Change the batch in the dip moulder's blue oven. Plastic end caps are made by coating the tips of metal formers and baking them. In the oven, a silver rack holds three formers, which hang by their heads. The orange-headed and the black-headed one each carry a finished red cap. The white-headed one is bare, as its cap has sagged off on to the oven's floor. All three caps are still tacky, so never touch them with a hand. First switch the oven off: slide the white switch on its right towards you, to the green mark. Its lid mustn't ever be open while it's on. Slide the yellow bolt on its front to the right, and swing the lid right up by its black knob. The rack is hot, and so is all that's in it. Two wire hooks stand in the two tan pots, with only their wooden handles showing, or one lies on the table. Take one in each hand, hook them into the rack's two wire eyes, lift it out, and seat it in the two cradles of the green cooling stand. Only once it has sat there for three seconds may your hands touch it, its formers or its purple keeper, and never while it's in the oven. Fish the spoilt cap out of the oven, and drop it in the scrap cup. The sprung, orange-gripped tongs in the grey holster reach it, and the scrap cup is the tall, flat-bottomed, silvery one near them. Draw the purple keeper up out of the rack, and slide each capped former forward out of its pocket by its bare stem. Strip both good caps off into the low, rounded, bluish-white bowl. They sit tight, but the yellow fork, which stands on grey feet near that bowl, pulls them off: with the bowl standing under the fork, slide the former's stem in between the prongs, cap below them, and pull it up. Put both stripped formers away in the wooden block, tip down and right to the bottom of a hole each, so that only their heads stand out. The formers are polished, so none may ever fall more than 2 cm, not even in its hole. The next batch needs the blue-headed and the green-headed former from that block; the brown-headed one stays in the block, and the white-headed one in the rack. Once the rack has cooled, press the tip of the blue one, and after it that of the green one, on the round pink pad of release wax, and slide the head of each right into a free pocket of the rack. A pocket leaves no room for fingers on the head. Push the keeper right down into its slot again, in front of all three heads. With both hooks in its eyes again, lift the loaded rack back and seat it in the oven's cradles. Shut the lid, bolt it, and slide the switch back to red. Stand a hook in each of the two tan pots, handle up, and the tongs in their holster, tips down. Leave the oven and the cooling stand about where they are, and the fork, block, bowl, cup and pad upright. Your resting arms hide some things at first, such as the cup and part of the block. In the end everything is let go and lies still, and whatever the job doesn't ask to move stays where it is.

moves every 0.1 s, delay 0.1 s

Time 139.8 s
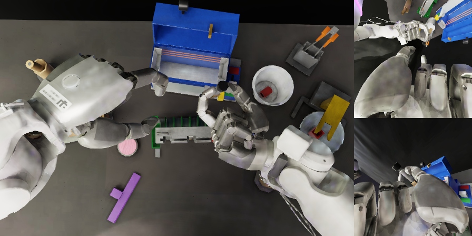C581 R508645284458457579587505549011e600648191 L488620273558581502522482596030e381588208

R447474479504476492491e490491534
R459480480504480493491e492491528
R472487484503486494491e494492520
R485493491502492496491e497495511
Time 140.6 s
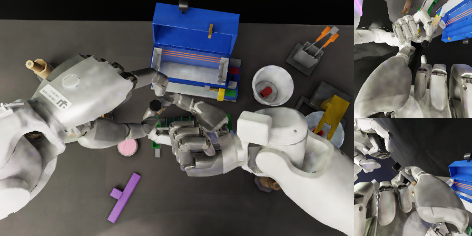C581 R488635275430460558566491574011e596644205 L488620273558581502522482596030e381588208

hold
L500502501500507501500
L500504502500514501500
L500505501499515502500
L500505501499515502500
L500505501500515502500
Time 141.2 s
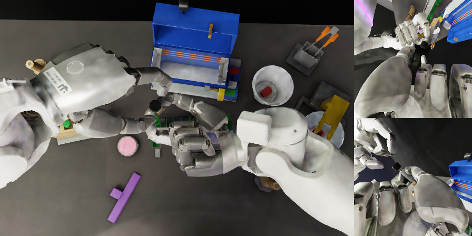C581 R488635275429460558566491574011e596644205 L488621274555582489543483589030e383587211

L500505501500515502500
L500505501500510501500
L501505500500505501500
L501504500500504501500
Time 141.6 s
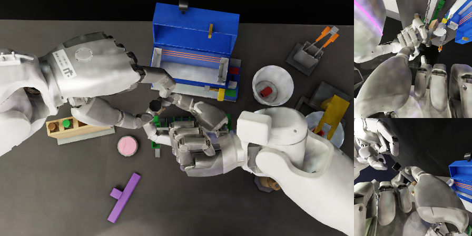C581 R488635275429460558566491574011e596644205 L488623274551584481557484581030e386586215

L500504500500504501500
L500505501500504501500
L500504500
L500503500
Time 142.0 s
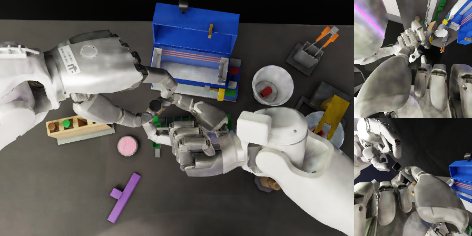C581 R488635275429460558566491574011e596644205 L488625275550584478561484578030e387586216

L500503500
L500504500
L500504500
L500503500
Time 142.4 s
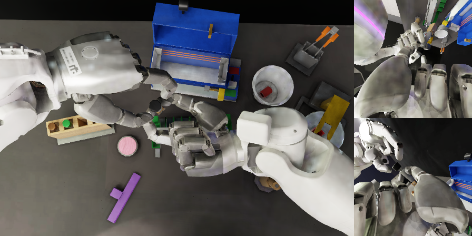C581 R488635275429460558566491574011e596644205 L488626275549584478561484578030e387587217

L501503500
L501504500
L500504501
L500502501500501500468
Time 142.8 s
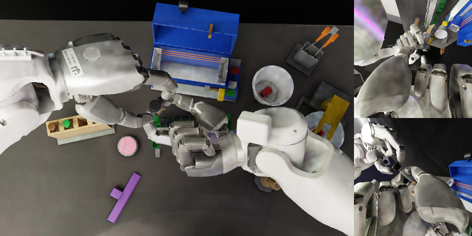C581 R488635275429460558566491574011e596644205 L488627275549584478561484578030e387587217

L500501500500501500468
L500501500500500500485
L500500500500500500485
L500500500500500500485
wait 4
R500500500500500501514
R500500500500500501514
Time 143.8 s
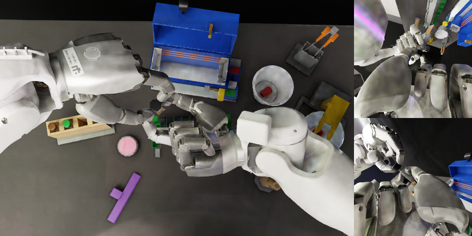C581 R488635275430459558566492574011e596644205 L489627275549584478561484577017e387587217

R500500500500500500510
hold
hold
hold
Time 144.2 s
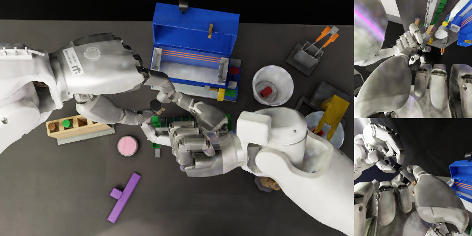C581 R488635275430459558566492574021e597643203 L489627275549584478561484577017e387587217

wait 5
R508501493e508497492
R522503478e522491477
R523502475e523489475
R511501489e511494488
R502500498
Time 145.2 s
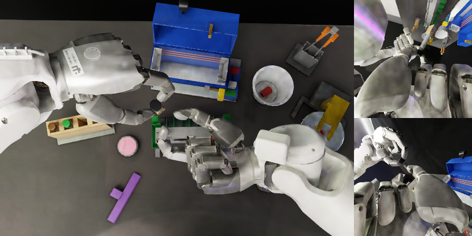C581 R495636268430460558566491574021e603641198 L488627275549584478561484577017e387587217

hold
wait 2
L492509506500495500490e495506496
L471533519501483499490e484520484
L444560527501470499490e474532468
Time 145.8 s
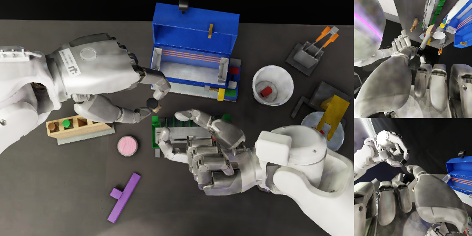C581 R495636268430459558566492574021e603641198 L483634279552584485551483584017e384591212

L422575523500462501490e471535454
L412575510499461503490e475529447
L420562496498466504490e482518450
L447537491498479504490e491508467
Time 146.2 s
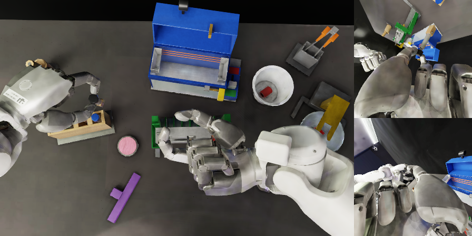C581 R495636268430459558566492574021e603641198 L448665284549586514499485599017e375602196

L480513495499493502490e497502487
L497502499
hold
hold
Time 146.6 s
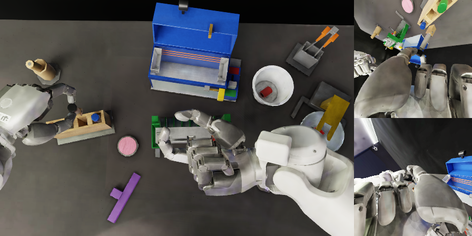C581 R495636268430459558566492574021e603641198 L443668283547587516493486599017e373604189

hold
L499503499499492495490e499502497
L493511494495477488490e498503490
L489515491493474488490e498503489
L493508494496488495490e499501495
L499502498
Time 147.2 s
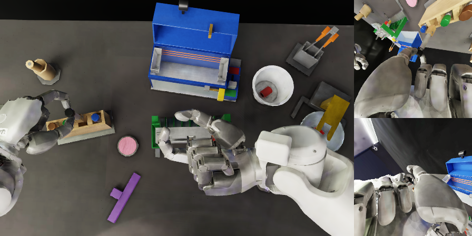C581 R495636268430459558566492574021e603641198 L439672280552582525465494593017e373605187

hold
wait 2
L500506500500501499490
L500512500501501498490
L500510499
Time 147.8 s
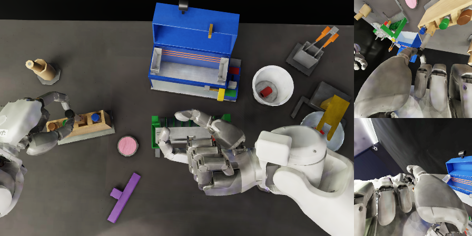C581 R495636268430459558566492574021e603641198 L439674280554581525466494594017e373605188

L500510499
L500513500
L501511500
L501510500
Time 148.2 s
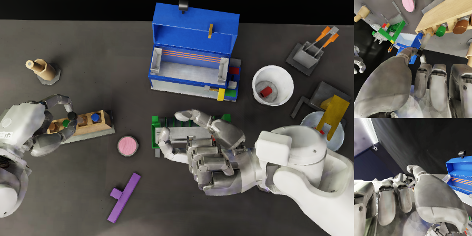C581 R495636268430459558566492574021e603641198 L439679280554580525465494594017e373606190

L500511500
L500512500
L500511500
L500509499
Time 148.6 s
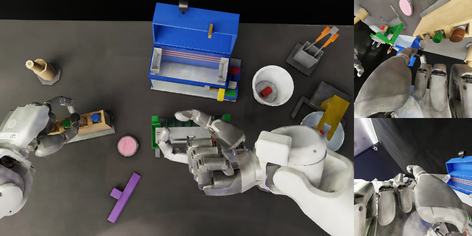C581 R495636268430459558566492574021e603641198 L439684280554580525466494594017e374607193

L500508500
L500508500
L500507500
L500506500
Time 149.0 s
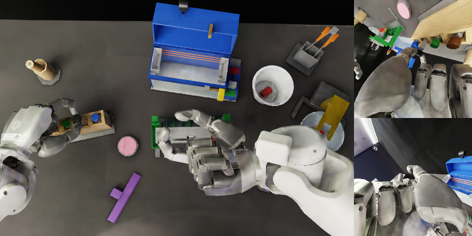C581 R495636268430459558566492574021e603641198 L439687280554580525466494594017e375608194

L500506500
L500505500
L500505500
L500505499
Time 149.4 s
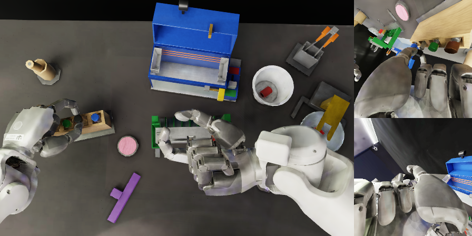C581 R495636268430459558566492574021e603641198 L439689280554580525466494594017e375609196

L500504499
L500503500
L500503500
L500503500
